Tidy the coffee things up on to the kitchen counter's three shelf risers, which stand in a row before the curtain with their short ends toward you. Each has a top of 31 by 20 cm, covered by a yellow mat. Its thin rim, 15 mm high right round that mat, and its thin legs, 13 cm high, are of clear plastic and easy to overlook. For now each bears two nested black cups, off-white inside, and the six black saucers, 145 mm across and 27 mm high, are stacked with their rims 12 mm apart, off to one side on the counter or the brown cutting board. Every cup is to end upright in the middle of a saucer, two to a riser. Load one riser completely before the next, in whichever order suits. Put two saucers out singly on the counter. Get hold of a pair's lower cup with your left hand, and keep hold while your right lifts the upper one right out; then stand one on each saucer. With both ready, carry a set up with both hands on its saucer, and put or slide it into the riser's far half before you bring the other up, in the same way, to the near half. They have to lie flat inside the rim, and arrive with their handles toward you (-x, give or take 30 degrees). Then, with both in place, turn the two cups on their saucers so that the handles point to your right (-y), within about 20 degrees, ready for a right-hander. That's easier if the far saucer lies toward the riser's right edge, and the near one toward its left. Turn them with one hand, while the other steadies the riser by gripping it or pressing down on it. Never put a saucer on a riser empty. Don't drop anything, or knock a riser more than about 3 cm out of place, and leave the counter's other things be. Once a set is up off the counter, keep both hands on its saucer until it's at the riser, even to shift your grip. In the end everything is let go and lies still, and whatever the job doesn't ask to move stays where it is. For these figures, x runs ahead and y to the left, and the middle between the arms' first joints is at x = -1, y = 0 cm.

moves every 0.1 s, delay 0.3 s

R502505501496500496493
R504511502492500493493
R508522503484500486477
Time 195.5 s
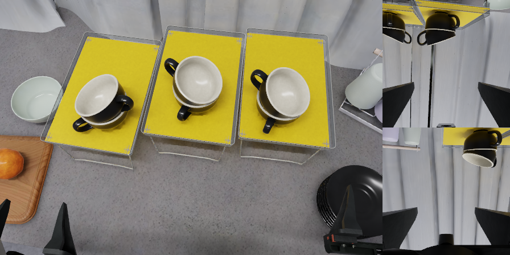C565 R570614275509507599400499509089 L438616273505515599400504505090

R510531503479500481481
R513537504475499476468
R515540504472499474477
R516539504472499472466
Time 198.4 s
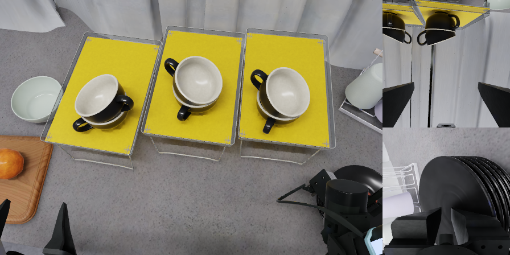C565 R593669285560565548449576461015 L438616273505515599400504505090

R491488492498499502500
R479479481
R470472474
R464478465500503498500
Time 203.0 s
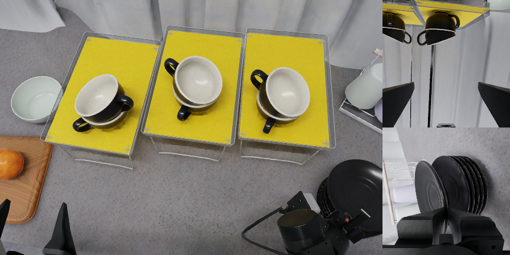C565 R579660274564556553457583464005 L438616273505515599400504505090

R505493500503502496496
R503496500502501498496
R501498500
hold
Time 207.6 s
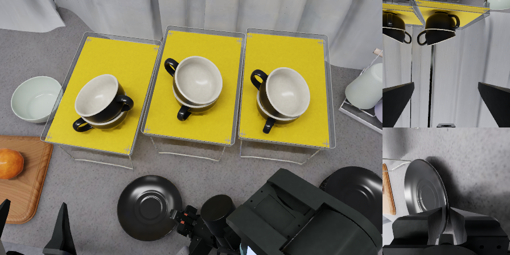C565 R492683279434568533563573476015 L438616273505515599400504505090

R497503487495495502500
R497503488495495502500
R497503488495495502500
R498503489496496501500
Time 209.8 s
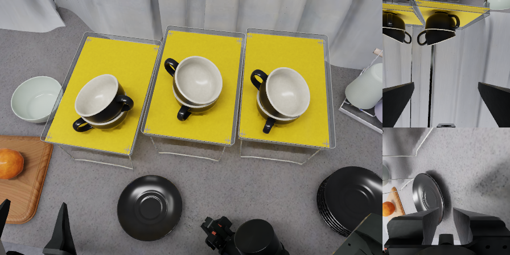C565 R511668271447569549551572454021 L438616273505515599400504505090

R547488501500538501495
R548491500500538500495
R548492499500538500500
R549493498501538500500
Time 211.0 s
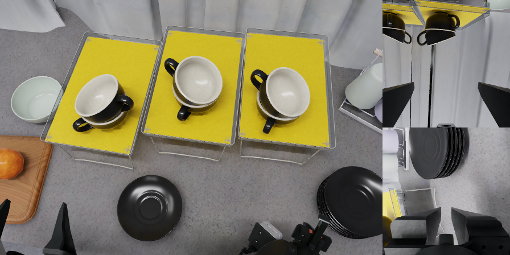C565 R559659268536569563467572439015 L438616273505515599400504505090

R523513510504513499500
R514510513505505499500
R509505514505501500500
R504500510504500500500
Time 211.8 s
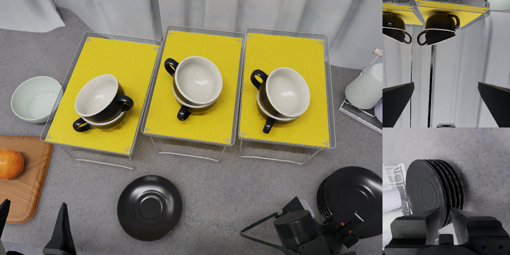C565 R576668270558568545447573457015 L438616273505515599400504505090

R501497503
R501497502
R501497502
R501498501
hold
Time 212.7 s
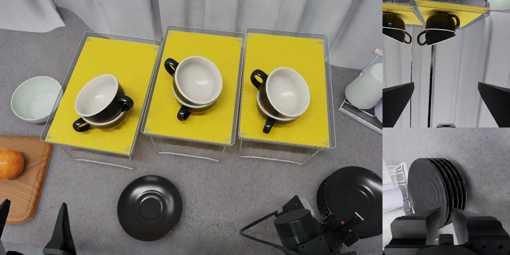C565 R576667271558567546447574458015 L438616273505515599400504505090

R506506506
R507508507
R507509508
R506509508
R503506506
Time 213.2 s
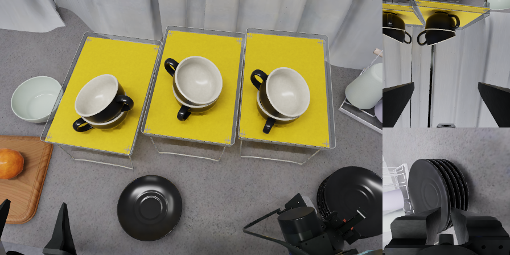C565 R578669273559566545448575459015 L438616273505515599400504505090

R500502504
R499501502500498501485
R499501501500499501485
R500500501501500500493
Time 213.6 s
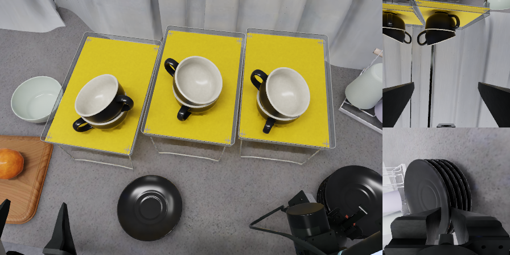C565 R581671274559567545448575458015 L438616273505515599400504505090

R499501501500499501493
R498497501502499498493
R497492500504499496493
R497485500507500492494
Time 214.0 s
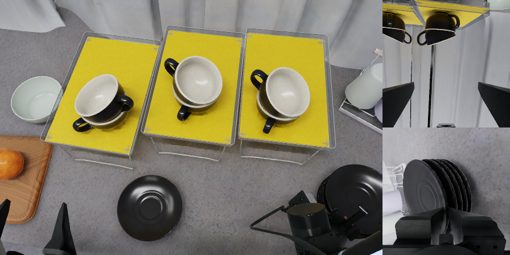C565 R581671275559566546448575458008 L438616273505515599400504505090

R497482500508500491495
R499478500507500493500
R504472500508502492500
R507477499506503492500
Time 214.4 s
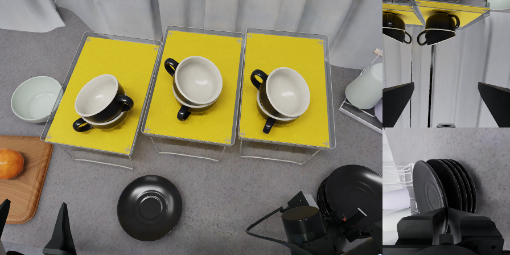C565 R580668274563560549454580461005 L438616273505515599400504505090

R507487498503503493497
R507493497502503495497
R506493499503503496496
R506492499503503496497
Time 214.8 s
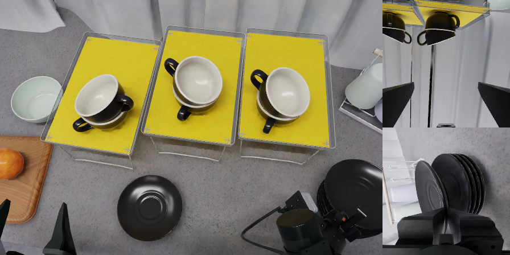C565 R579663275563556554457583465005 L438616273505515599400504505090

R506492500504503496496
R505493500503502496496
R503496500502502498497
R501498500
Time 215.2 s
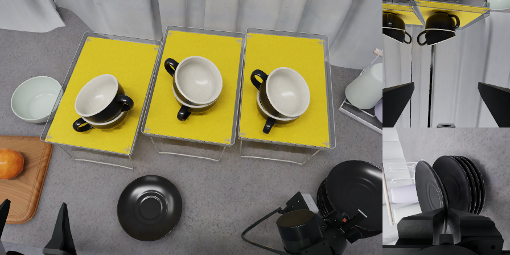C565 R579662274565555553458584465005 L438616273505515599400504505090

hold
hold
hold
hold
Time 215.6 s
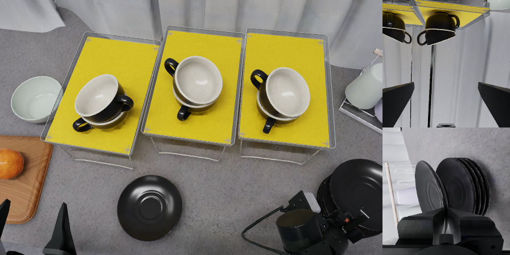C565 R580661274567552553459585468005 L438616273505515599400504505090

R496497498497497500497
R492495497493494501496
R483491494486486502496
R475490491480480503497
R469489488475473504497
R467490485473469504497
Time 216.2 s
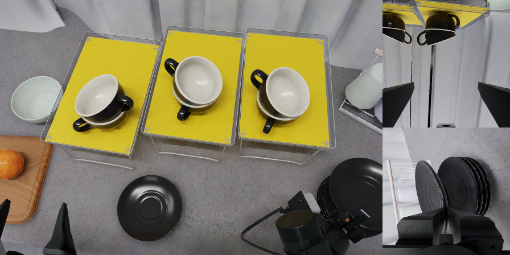C565 R579658274565554554461584463005 L438616273505515599400504505090

R467494486473465505497
R465496490475463506497
R465502493478460508497
R466507495481459510496
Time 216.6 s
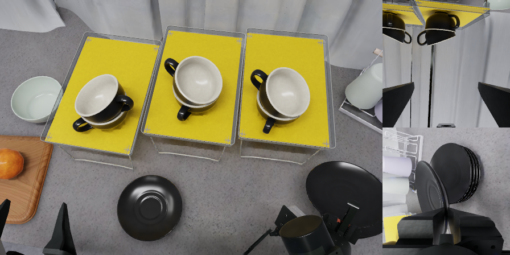C565 R569652271544570556474569433005 L438616273505515599400504505090

R465511497485457512497
R463511500489455515497
R461511502495454518497
R460510503500454520497
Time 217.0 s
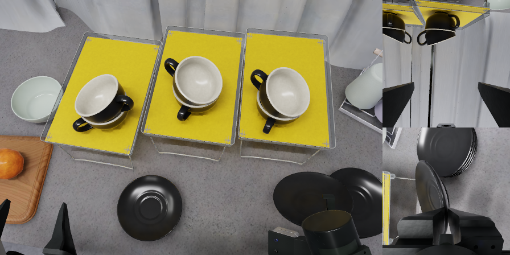C565 R561652268515586548504548413005 L438616273505515599400504505090

R459509503506455522497
R458508503511456524497
R459507503517458526496
R460506504521460528497
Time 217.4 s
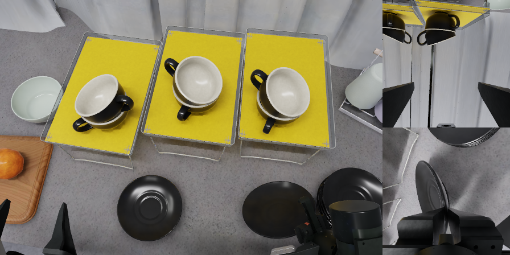C565 R553659268480590538539543418005 L438616273505515599400504505090

R463507504526464528497
R466509503529467528497
R474514501522476520497
R481517500515484513497
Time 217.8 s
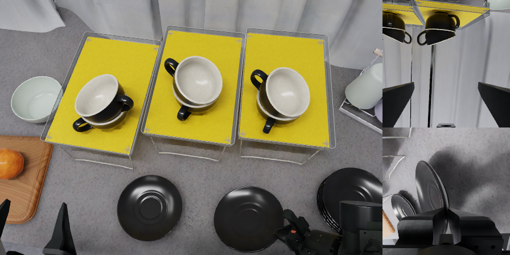C565 R544668269446577532557562447005 L438616273505515599400504505090

R486510499507491506497
R487503497501494502496
R492504495496497498496
R495508493494499496496
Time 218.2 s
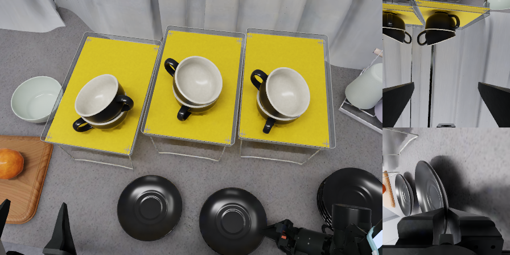C565 R539679271430563532558577476005 L438616273505515599400504505090

R498510491494499496496
R500513490494500496496
R502514490494500496514
R503515490494500496506
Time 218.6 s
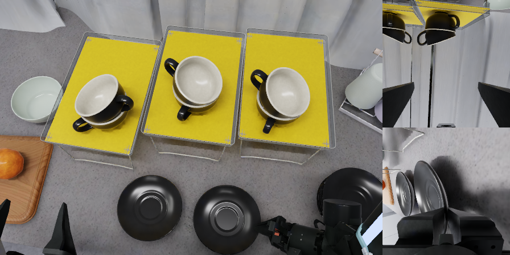C565 R536679273429564531560577480005 L438616273505515599400504505090

R499509490495499499506
R494502490496498503500
R494501490496499503510
R494500490496499503509
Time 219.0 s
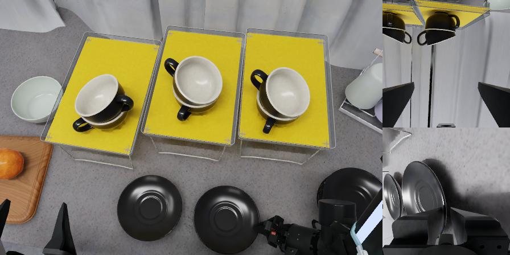C565 R538683273434569531565572477013 L438616273505515599400504505090

R494499490496498504505
R493497490496498505500
R493497490496498506500
R493497490496498506500
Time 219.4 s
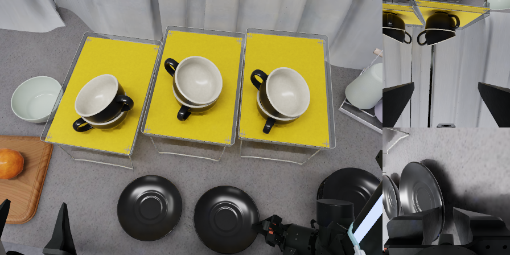C565 R538684273436571531567571477022 L438616273505515599400504505090

R492497489497498506500
R493497491497498505500
R495497495499498504500
R497498498
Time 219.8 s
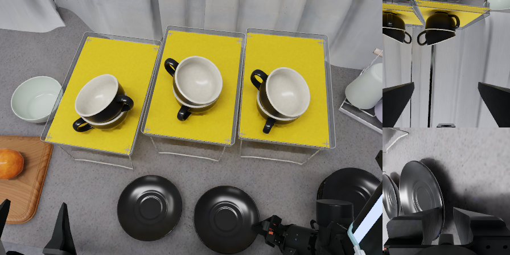C565 R537684272435570530566571476022 L438616273505515599400504505090

hold
hold
hold
R506495498 L500500502499501500500
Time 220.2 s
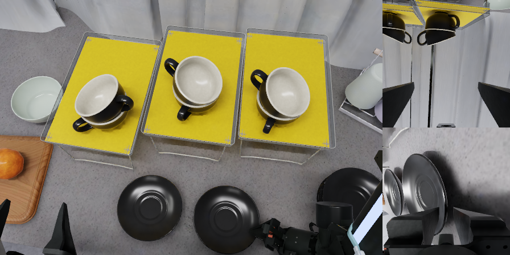C565 R536683271432568528564573476022 L438616273505515599400504505090

R512490496 L499501504499502501500
R515479494497502499500 L499500507499504502493
R514472492494503500500 L499499510499506502493
R500467500484509500500 L499500514497508503488
R486465508475515500500 L499499516497510504492
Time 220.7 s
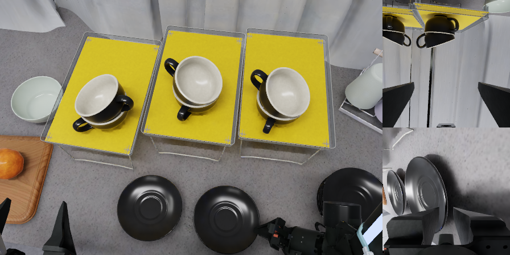C565 R539680271432568529564573476022 L437618274506518598400504505089

R474467518472521499507 L498500519497512505486
R470471521471524498507 L498502521496513506490
R467473523473526498507 L497503523495514507483
R466473526475527497500 L497504525495515508487
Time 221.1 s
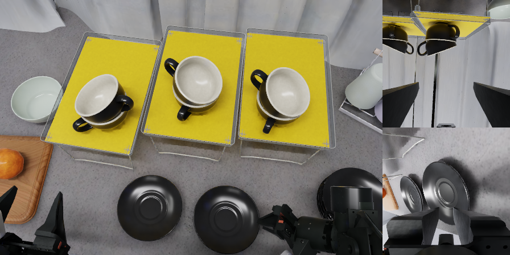C565 R537666274435572525560568458023 L436620279514526596401503513074

R465473526477527497505 L496507527493516508480
R464473526479527497500 L495509528492517508486
R463472526481528498500 L495512528491517508487
R462471527482528498500 L496515526490517508493
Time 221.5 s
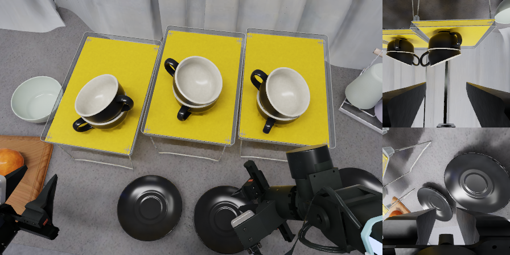C565 R523655283442580518545550425031 L434622289527536589404498529053

R462470527484529499500 L497516526490517507500
R462470526485529499500 L497517525489517507500
R462470525486529500500 L499518523489518507500
R461469526487529501500 L502519522488518507500
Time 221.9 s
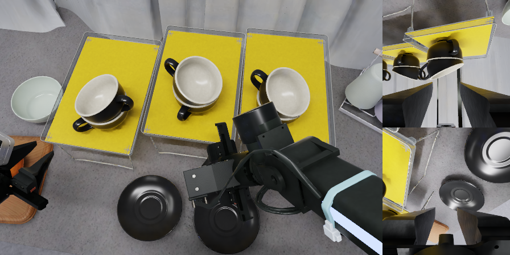C565 R507643293449585517519530406034 L431626302539549578413494548037

R461469526488529502500 L505519518489516505500
R461468525489529502500 L506519515489514505500
R464470523490528502500 L507519511491511504500
R467473521491527503500 L509518508493508503500
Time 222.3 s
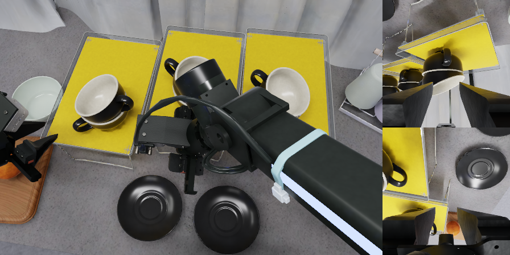C565 R491631303455587518486513402034 L431631313548562562425493566037

R476481516493521502500 L510516505496504501500
R483487512495516502500 L509514505498502500500
R493494508498509500500 L506510504
R498499505500505500500 L503507501
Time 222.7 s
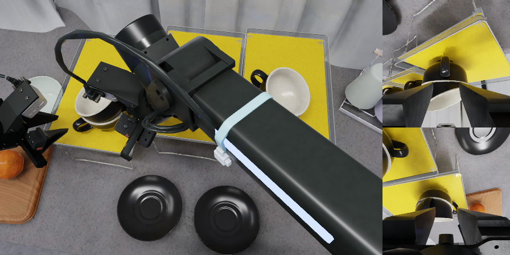C565 R476620311457588522456501410034 L433637319552570550434496575037

R500500504 L501504499
R499499505 L501504498
R499497506 L501504498
R499497505 L501503498
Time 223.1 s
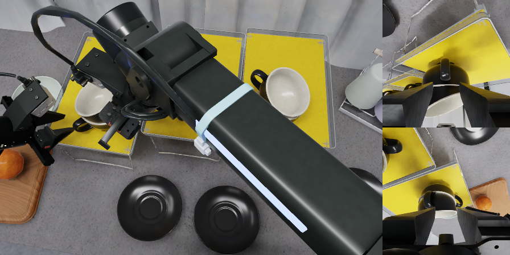C565 R473618312459589522447497415034 L435638321552570549435495576037

R499498504 L501502498
R499499503
R499500502
hold
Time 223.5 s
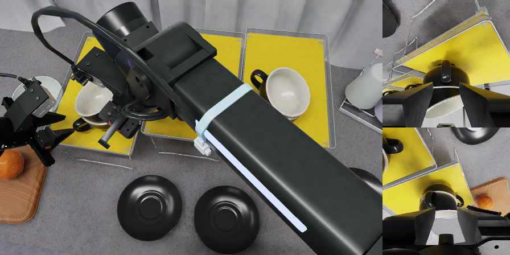C565 R473618312459588523446498416034 L435639320552570548435496576037

hold
hold
hold
L503502503
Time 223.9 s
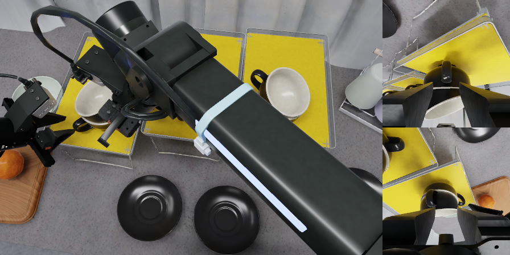C565 R473618313459588524446498416034 L435640320552571548435496576037

L506505506
L509507509
L508508510
L506508510
L505507509501500501500
L502504506501500501464
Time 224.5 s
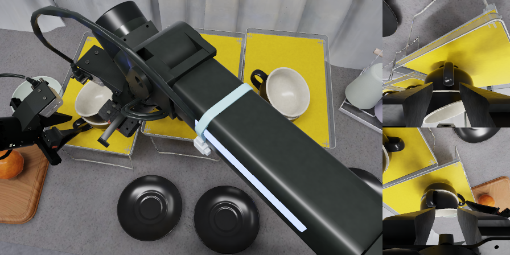C565 R473618313459588524446498416034 L438642322553570547435498576037

L500501504501499501464
L499499503501499501478
L499499502501500501483
L499499502501500501483
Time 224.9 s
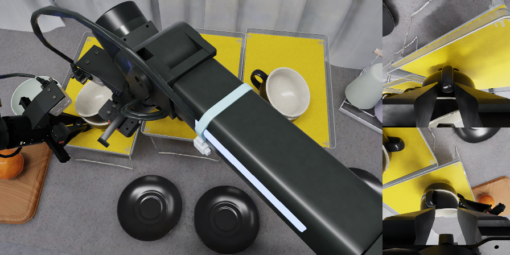C565 R473618313459588524446498416034 L440644323554570547435498576020

L499499502501500501483
L499499502
L499499502
L499499502
L499500502
L499498500501504501490
L499496498501508501490
R498504501 L499496494500514500490
R497507503 L500497490500518498490
R495512505 L503500488500517497490
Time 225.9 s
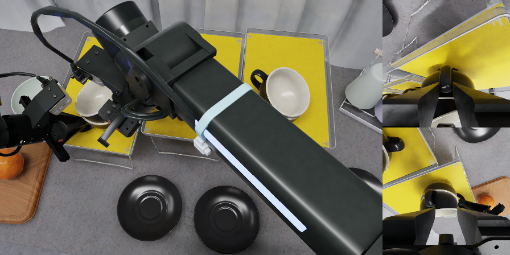C565 R473618313459588524446498416034 L440644324554571546437497578018

R494514505 L506502488499515496490
R494512505 L507501490498509496490
R495510504 L507501490497505496490
R497505502 L507501490497502496490
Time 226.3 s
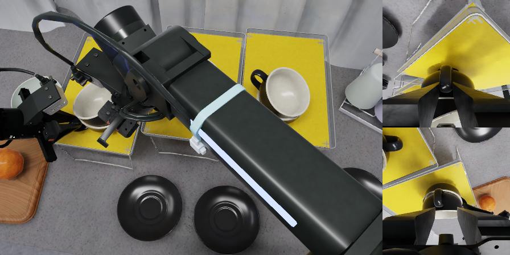C565 R472621314459588524446498416034 L438644324559571538451494587018

R499502501 L506501492497502496490
L506500492497501496490
L506500492497501497490
L505500494498501497490
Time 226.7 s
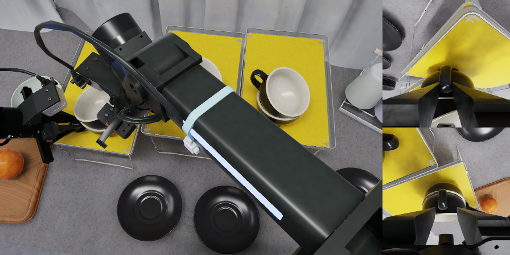C565 R470624315459588524446498416034 L439644324561571535456493589018

L503500496
L502499498
hold
hold
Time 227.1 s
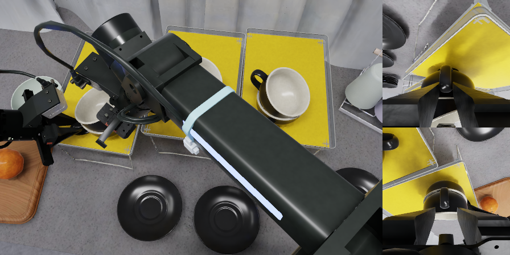C565 R470624315459588524446498416034 L440644322563570534456496590018

hold
R497503502
R494507504
R493512505
R492514505
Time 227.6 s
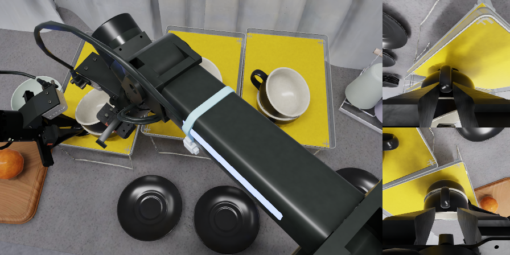C565 R470624316459588524446498416034 L440644321563570533456497590018

R493512505
R494510504
R496505502501500500467
R498501501501500500467
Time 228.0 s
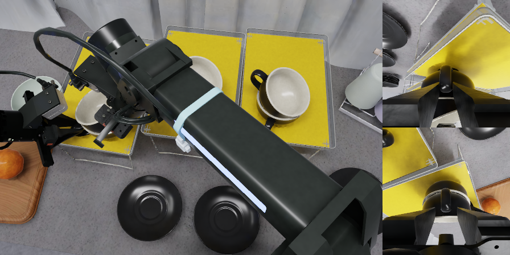C565 R468629317460588524446498416034 L440644321563570533456497590018

R499500500501499500480
R499500501501499500482
R499500501500500500482
R499499500500500500482
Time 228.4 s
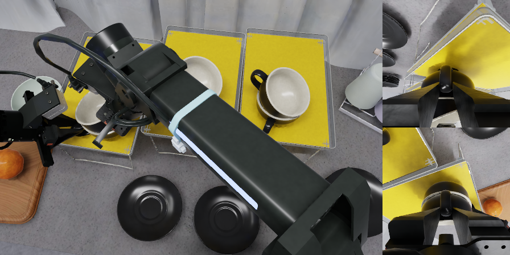C565 R467631318460588525446499416019 L440644321563570533456497590018

R499500500
hold
hold
hold
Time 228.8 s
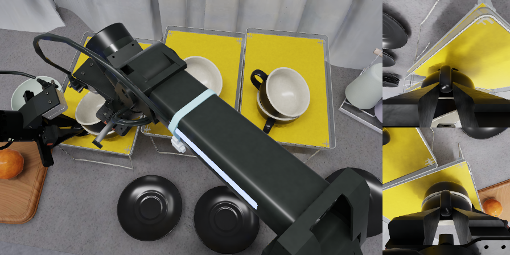C565 R467631318460588524446499416019 L440644321563570533456497590018

R500492500
R500484500
R506473503
R510464506
R514466508 L497500502
R517472508 L497500502
R511485503 L497500502
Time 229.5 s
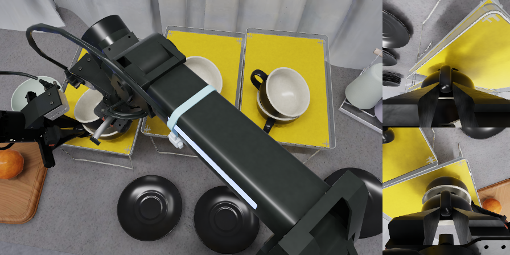C565 R467626318461589524446499416019 L441644321564570532457498590018

R504493499 L498500502
R498495497
R498494498501498503490
R498493499501498503490
